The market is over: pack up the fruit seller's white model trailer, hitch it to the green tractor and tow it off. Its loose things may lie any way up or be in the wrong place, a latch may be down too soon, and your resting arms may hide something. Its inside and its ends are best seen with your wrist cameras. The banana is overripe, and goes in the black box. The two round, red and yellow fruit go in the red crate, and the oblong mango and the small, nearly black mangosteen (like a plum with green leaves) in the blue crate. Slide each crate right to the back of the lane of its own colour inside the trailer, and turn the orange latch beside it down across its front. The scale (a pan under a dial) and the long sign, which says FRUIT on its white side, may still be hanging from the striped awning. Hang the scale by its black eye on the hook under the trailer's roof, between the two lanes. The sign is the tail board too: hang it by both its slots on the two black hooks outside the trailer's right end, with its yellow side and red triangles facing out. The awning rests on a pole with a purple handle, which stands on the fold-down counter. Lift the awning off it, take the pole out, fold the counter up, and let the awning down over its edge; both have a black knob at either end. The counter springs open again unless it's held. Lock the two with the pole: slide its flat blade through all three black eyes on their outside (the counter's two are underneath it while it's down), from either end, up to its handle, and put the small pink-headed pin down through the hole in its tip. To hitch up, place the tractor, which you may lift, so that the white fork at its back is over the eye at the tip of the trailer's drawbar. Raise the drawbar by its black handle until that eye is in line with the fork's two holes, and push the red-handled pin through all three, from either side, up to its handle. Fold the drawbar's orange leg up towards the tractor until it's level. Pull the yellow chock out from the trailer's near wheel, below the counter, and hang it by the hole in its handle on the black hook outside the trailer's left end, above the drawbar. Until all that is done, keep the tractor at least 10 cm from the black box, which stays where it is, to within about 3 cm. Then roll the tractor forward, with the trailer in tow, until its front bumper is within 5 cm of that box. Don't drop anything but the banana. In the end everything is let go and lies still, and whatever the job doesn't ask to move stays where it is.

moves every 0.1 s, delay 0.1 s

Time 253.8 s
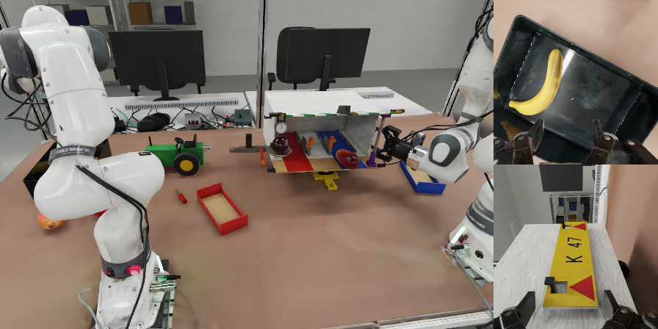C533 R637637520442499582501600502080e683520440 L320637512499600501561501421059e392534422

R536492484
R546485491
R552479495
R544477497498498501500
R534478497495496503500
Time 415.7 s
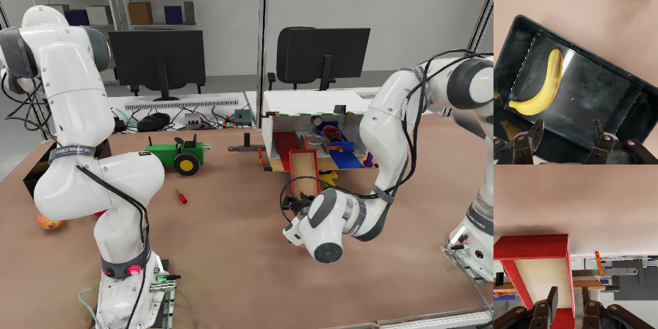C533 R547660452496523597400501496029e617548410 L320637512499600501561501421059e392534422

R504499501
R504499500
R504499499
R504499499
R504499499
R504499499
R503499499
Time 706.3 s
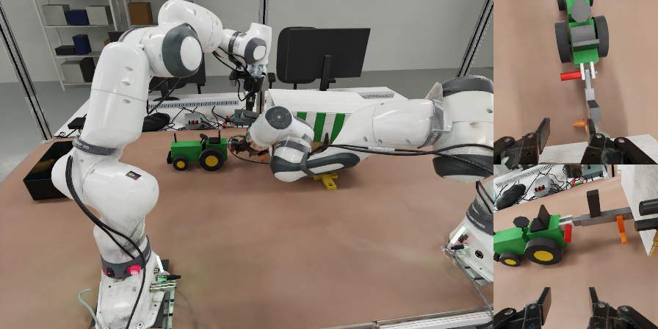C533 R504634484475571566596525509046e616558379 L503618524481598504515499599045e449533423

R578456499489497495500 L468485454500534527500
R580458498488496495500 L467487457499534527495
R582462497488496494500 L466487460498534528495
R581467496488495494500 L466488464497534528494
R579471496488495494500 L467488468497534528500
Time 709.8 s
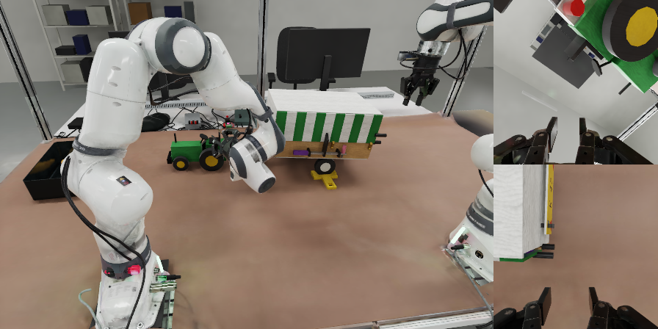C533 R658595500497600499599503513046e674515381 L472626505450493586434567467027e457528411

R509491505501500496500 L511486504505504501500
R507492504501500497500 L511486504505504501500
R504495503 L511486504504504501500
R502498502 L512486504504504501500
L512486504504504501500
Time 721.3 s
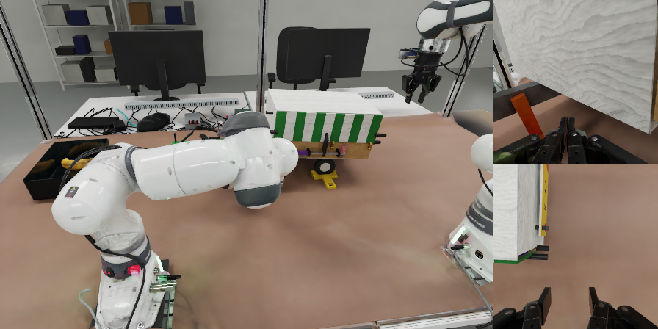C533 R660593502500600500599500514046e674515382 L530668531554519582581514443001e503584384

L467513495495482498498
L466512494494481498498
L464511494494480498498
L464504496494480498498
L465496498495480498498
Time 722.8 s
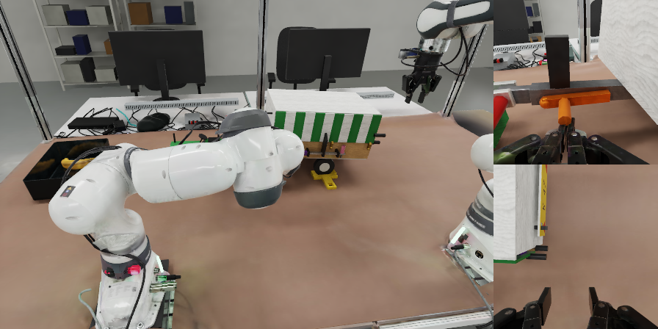C533 R660593502500600500599500514046e674515382 L507662529505534594600503494001e503580380

L499495499
L499495499
L499495499
L499495499
L499495499
L499495499
L499496499
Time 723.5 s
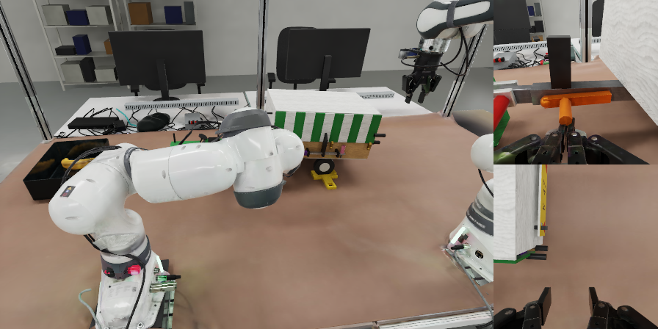C533 R660593502500600500599500514046e674515382 L507662529504533594600502495001e503580380

L499496499
L500497499
L500497499
L500497499
L500497499
L500497499
L500498499
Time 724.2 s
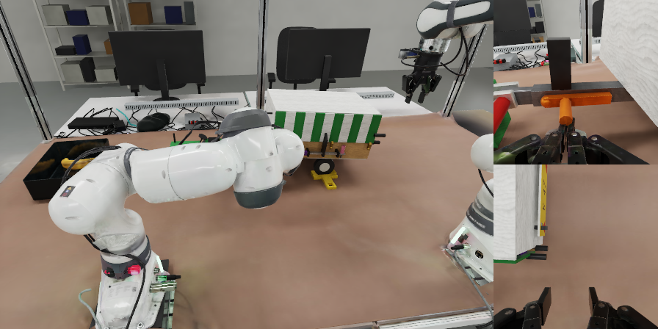C533 R660593502500600500599500514046e674515382 L507662529504533594600503495001e503579379

hold
hold
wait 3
L500497493
L500496485
L500495478
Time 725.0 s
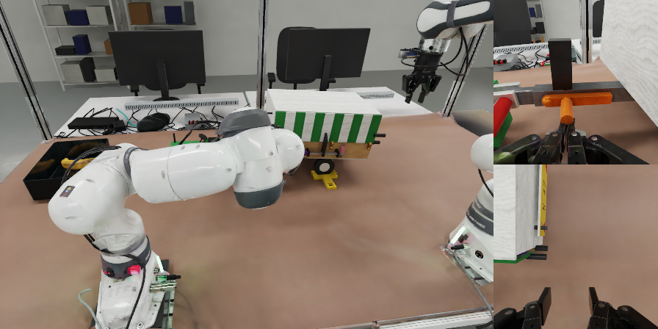C533 R660593502500600500599500514046e674515382 L507661528504533594600503495001e503579377

L500494473
L500492468
L499491464
L498494466
L497496469
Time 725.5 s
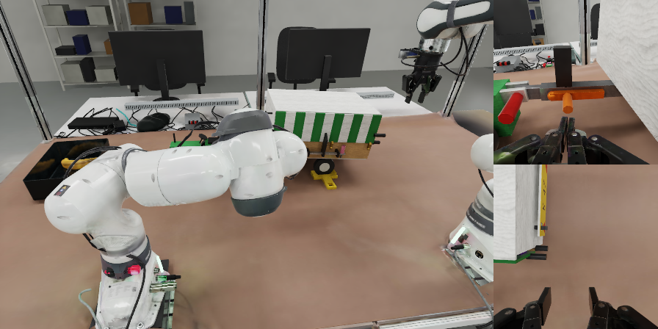C533 R660593502500600500599500514046e674515382 L507657517505532595600503494001e502576368

L497500480
L497502489e500504490
L497504497
L497505500
L498506501
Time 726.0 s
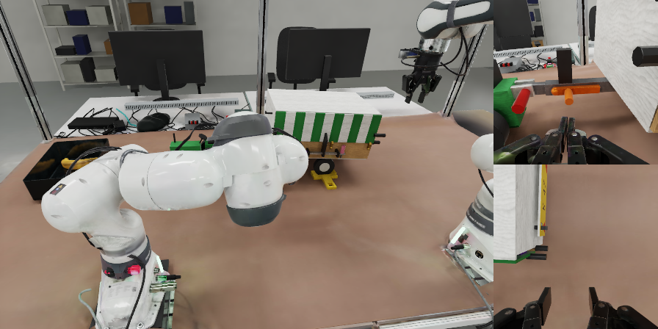C533 R660593502500600500599500514046e674515382 L506655512505531595600504494001e501575361

L498507501
L499507501
L499507501
L499507501
L499507501
L499507501
L500506501
L500505502
L501505503
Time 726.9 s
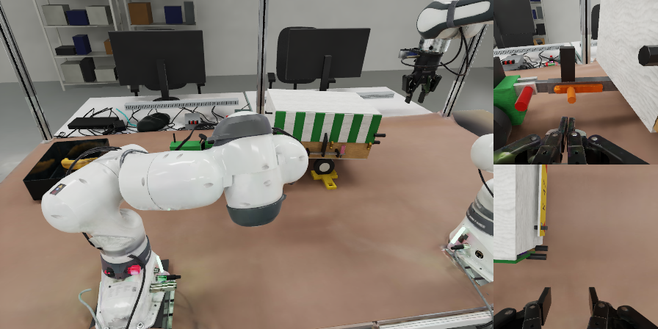C533 R660593502500600500599500514046e674515382 L505656511504532595600502495001e501575361

L502504503
L502504503
L502504503
L503504503
L503504503
L503504503
L503504503
L502503497499502502498
L501501492499503502498
L499504480499503501498
L498506469500504499498
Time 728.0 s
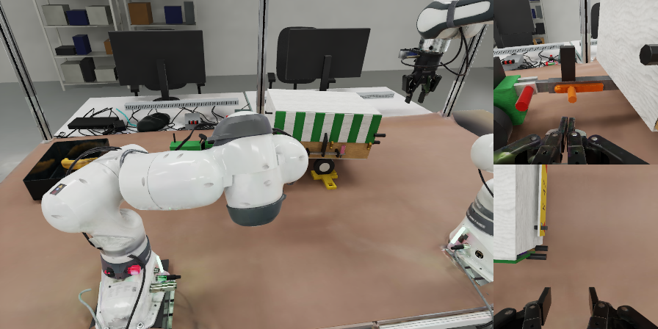C533 R660593502500600500599500514046e674515382 L505656511504533594600504494001e501574360

L500507466500503493514
L504506467500502487500
L510505473499499478508
L514504479498496470500
L521503484496493464500
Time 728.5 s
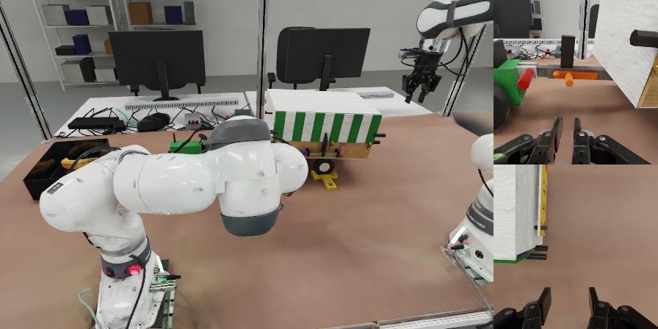C533 R660593502500600500599500514046e674515382 L508659502510533594599487494010e499572355

L525503486495492460505
L530503488494490458510
L533503490494488458510
L534502492493486458510
L537502493493485459505
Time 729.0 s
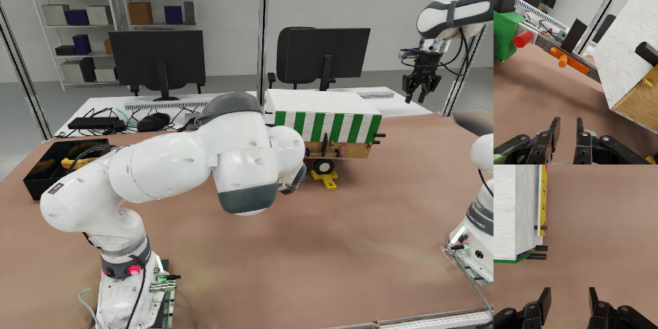C533 R660593501500600500599500514046e674515382 L519662498516533593580440508021e497562359

L539501495493484460510
L539501496493483460506e492477525
L540501496493482461510e493480525
L539501496493481462506
L539500496492479463510
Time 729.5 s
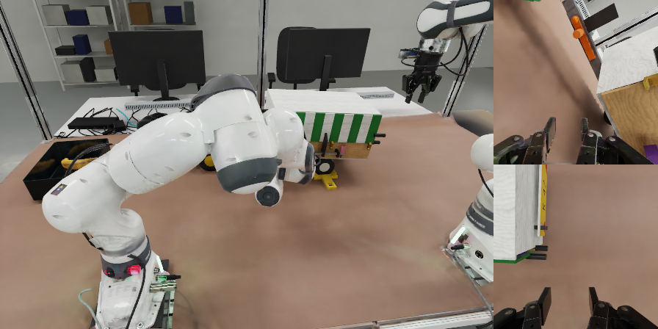C533 R660593501500600500599500514046e674515382 L533663495513535593537412529036e495557365

L538499496492479463505
L539499496491478464510
L538500495491477465505
L538500495491476466510
L538500495490475466506
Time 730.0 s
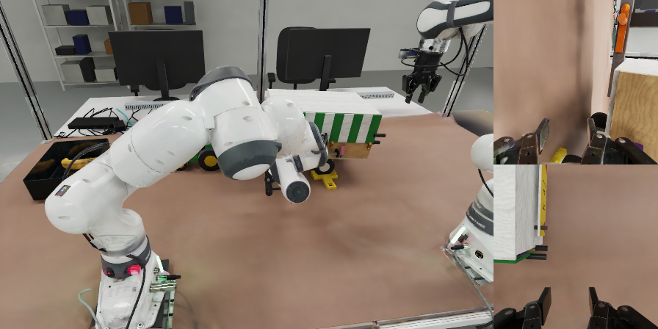C533 R660593501500600500599500514046e674515382 L548664493505543590484411543047e494554372

L536500495489474467510e494491530
L535500495489474468505e494492531
L535499495488473469510
L537499495487473469505
L538499494487472470510
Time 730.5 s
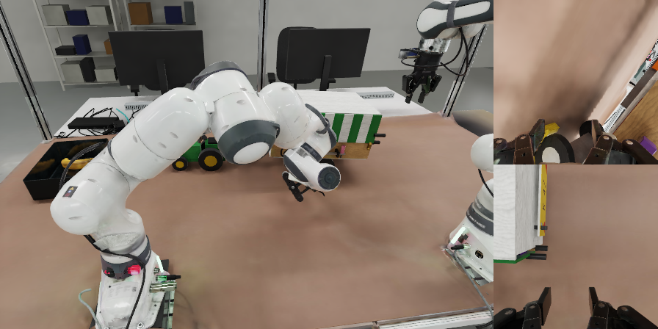C533 R660593501500600500599500514046e674515382 L562664491497556583436435542062e494553382

L539500493487472471506
L540501492486471472510
L541502492485471473506
L542503493484472474511
L543505494483472474506
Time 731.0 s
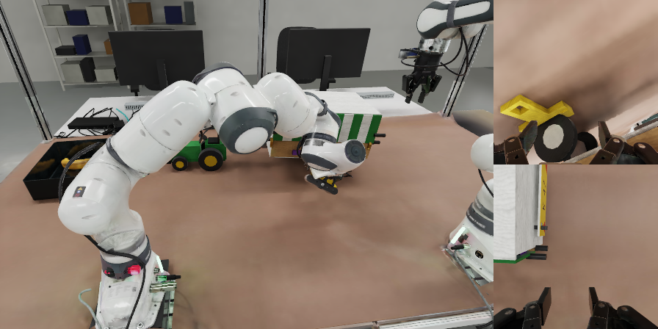C533 R660593501500600500599500514046e674515382 L577662488494573568407472522073e493555391

L540507495484474477508
L537509495485477480500
L531511495488482485505
L526511494490485488500
L517512493493490493500
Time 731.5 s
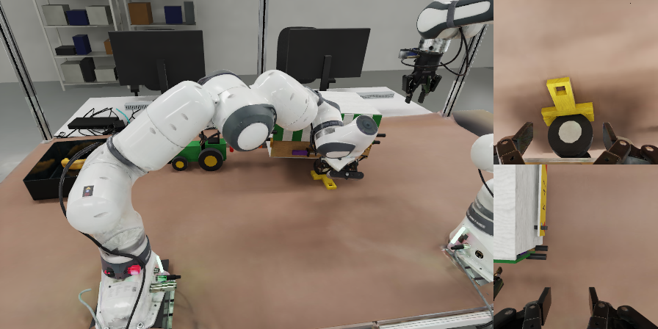C533 R660593501500600500599500514046e674515382 L589660488499584554400500499084e493559398

L511511493495494497500
L506510493496496499500
L504509493496497500500
L502509493496498500500
L502509494497498501500
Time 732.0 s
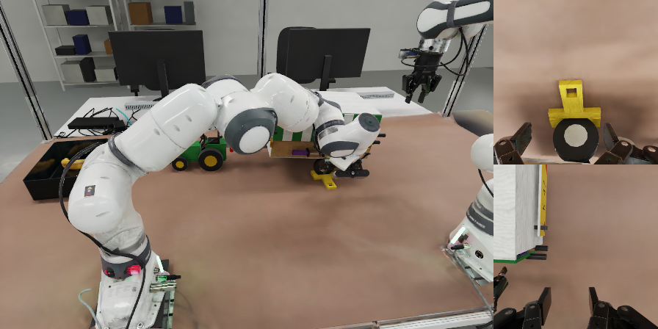C533 R660593501500600500599500514046e674515382 L592661488500585552400503495084e494562400

L501509494497498501500
L502509494497498501500
L502509493497498501500
L502509493497498501500
L502509493497498501500
L502508493497498500500
L502508494497498500500
L502508494497498500500
L502508494497498500500
L502508493497498501500
L502508494497498501500
L502508495497499501500
L502507496
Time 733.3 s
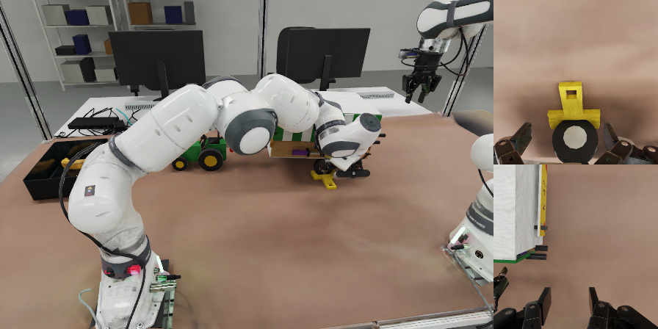C533 R660593501500600500599500514046e674515382 L592661487499586552400502494084e494562400

L501506496
L501506496
L501506496
L501506495
L501506495
L501505496
L501505496
L501505496
L501506496
L501506495
L501505496
L501504497
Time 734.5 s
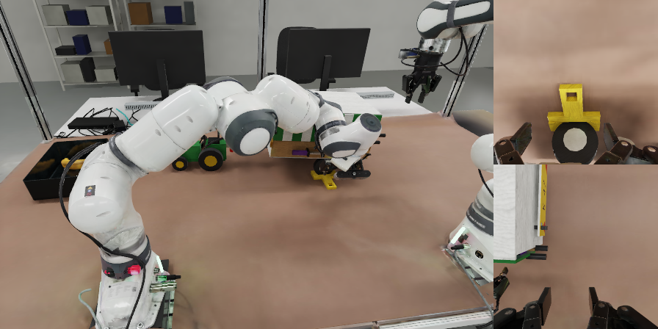C533 R660593501500600500599500514046e674515382 L592662487499586551400502493084e495563400

L500504498
L500503498
L500512505498499501500
L500520511498497501500
L501528517498497501500
L502533520
L503535519
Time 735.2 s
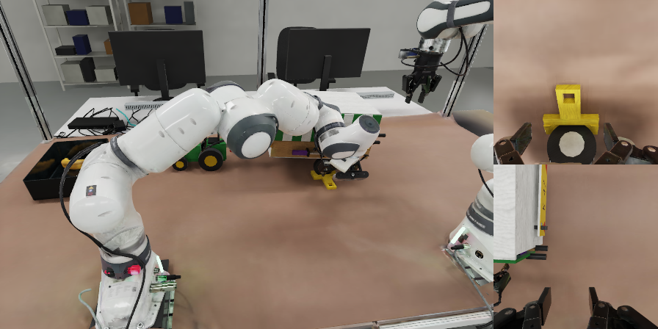C533 R660593501500600500599500514046e674515382 L591667491496587550401502490084e495568403

L503534517
L504530514
L505526512
L506517508
L506510504
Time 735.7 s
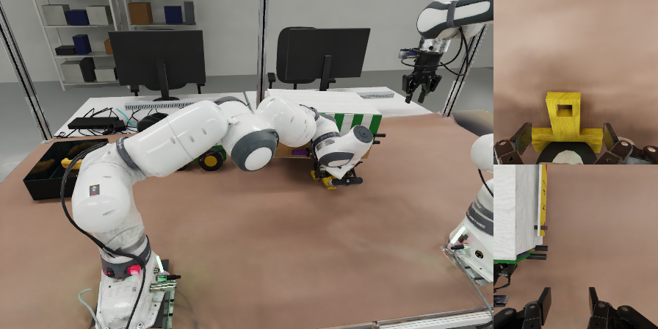C533 R660593501500600500599500514046e674515382 L590678497495587550401502488084e497578407

L505504501
L504502499
L503501498
L502502498
L501503497
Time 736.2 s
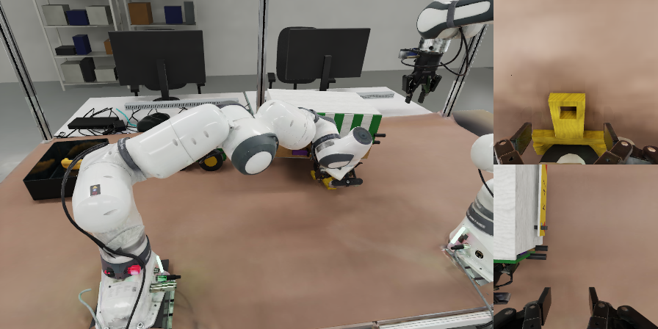C533 R660593501500600500599500514046e674515382 L591678498496586550401502488084e497580408

L501503497
L501503498
L500503499
L500502499
L500502499
L500502499
L500502499
L500502499
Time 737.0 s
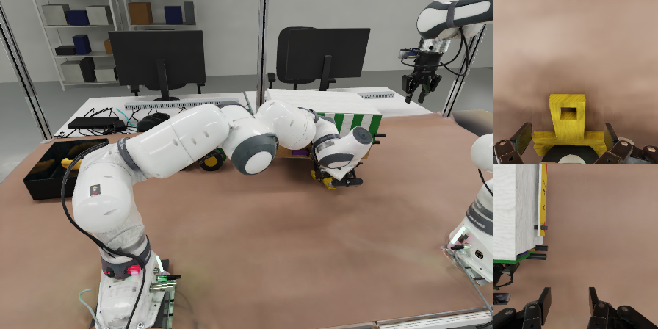C533 R660593501500600500599500514046e674515382 L591679497496587550401502489084e497580408

L500502499
hold
hold
hold
hold
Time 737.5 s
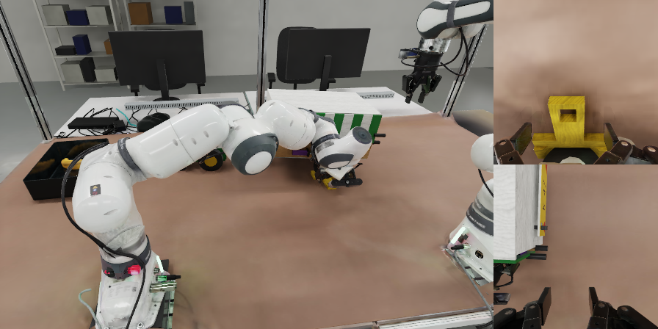C533 R660593501500600500599500514046e674515382 L591679497496587549400501490084e497580408

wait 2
L500500500500499500460
L500500500500499500460
L500500500500499500460
L500500500500499500460
L500500500500500499460
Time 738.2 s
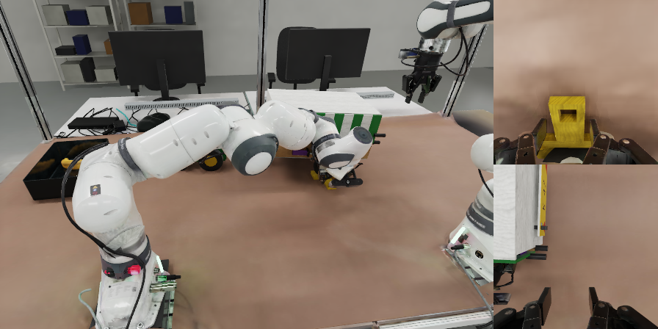C533 R660593501500600500599500514046e674515382 L591679497496587549401501490041e497581408

L500500501501500499460
L500500501501500499462
L500500501501500499462
L500500501501500499462
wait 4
L501500496
L501499492
L502499487
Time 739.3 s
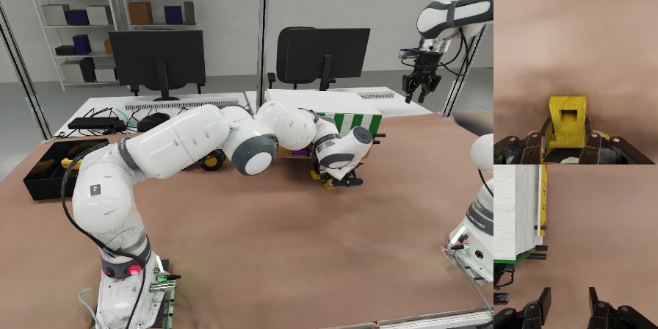C533 R660593501500600500599500514046e674515382 L591679497496587549401501490038e497580407

L502498482
L503498478
L503498474
L504497470
L503496469
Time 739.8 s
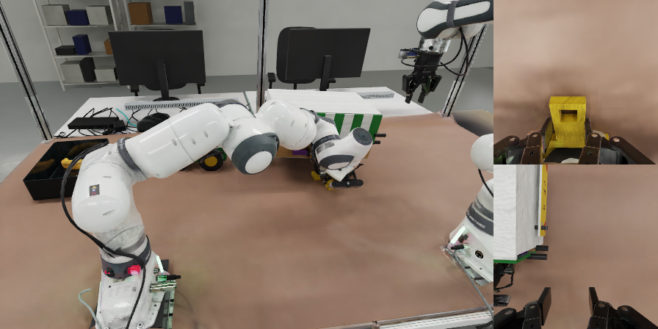C533 R660593501500600500599500514046e674515382 L592679494497587549400502490038e497578405

L503491464
L501486460
L498483461
L495479465
L492481479501498502490
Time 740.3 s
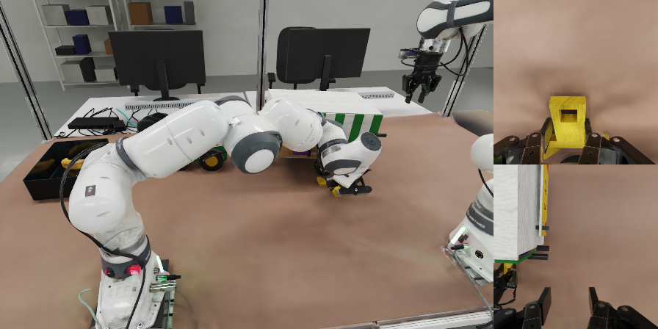C533 R660593501500600500599500514046e674515382 L596678481499588548400504491038e498574400

L490485490501498503490
L488489498502498503490
L489492501502498503490
L490492500502498503490
L491491500502498503490
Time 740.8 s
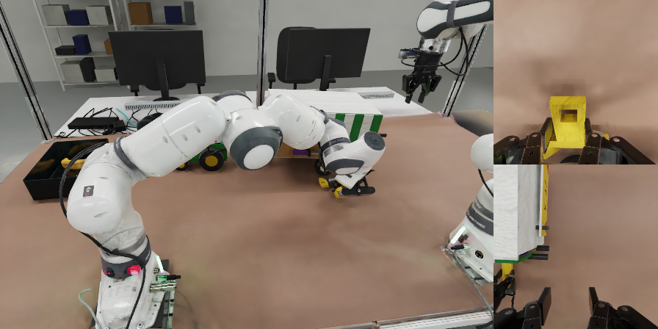C533 R660593501500600500599500514046e674515382 L595676478499588548400504491038e498570398

L492491500502498502490
L492491500502498502490
L492491500502498502490
L492491500502498503490
L492491500502499503490
L493491499502499503490
L493492499
L493493498
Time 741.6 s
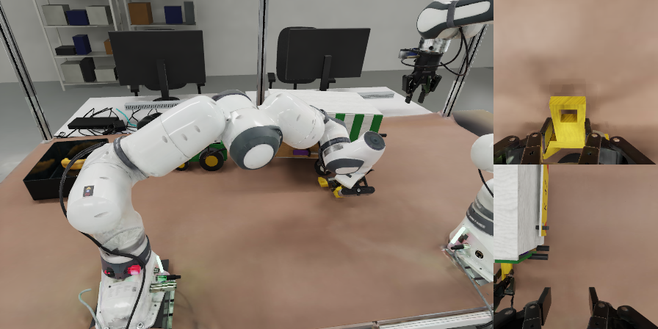C533 R660593501500600500599500514046e674515382 L595675479498588548401503491038e498570398

L493494498
L493494498
L494493498
L494493498
L495494498
L495495499
L495496499
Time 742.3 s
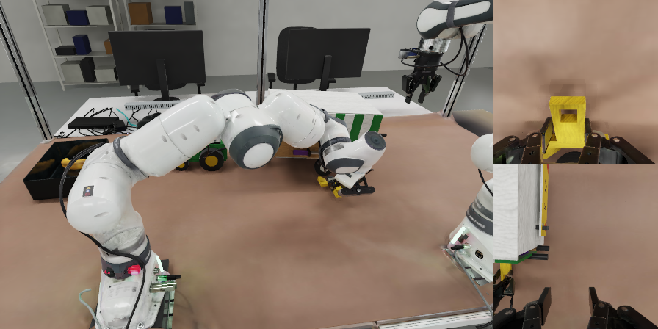C533 R660593501500600500599500514046e674515382 L594675478498587549400503490038e498569398

L495496499
L496496499
L496495499
L496495499
L496495499
L496495499
L496496499
L497496499
L498498499
L498499500
hold
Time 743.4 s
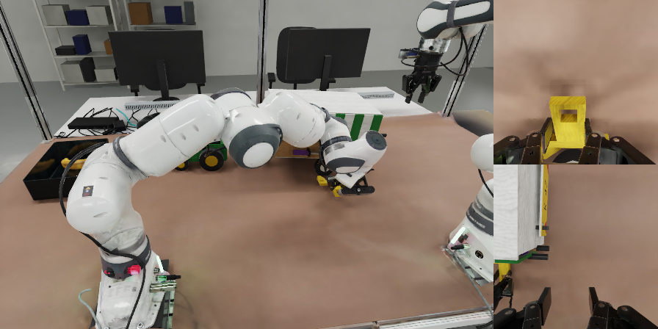C533 R660593501500600500599500514046e674515382 L593674478496587549401501490038e497567398

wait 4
L493492496495496499490
L487485493490493498490
L475474488482486496490
L466467484474481494490
L453459482469478492490
L445454482466477491490
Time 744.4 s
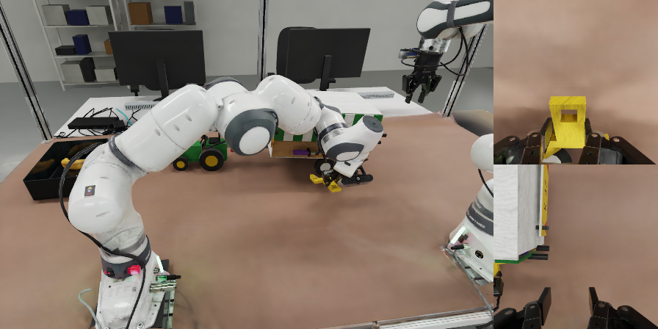C533 R660593501500600500599500514046e674515382 L583665477490594532405501469038e491558401

L437452482466476489490
L433452481466475487490
L433454481469474484490
L435455481471474481490
L438457482475473479490e427445500
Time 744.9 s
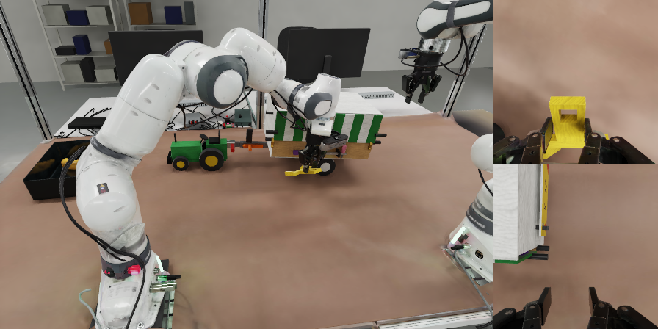C533 R660593501500600500599500514046e674515382 L557648475499600491423494437038e472538407

L439457483478472477490
L442458486481471475490
L445458490485470473490
L446459495490470471490
L446460498493469470490
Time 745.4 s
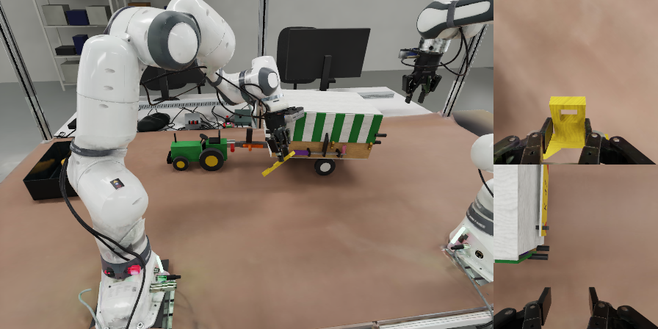C533 R660593501500600500599500514046e674515382 L532634472533590471452489413038e448522404

L448461506497470470490
L449462514500471471490
L455464528503473473490
L461466540504474474490
L470469558506477477490
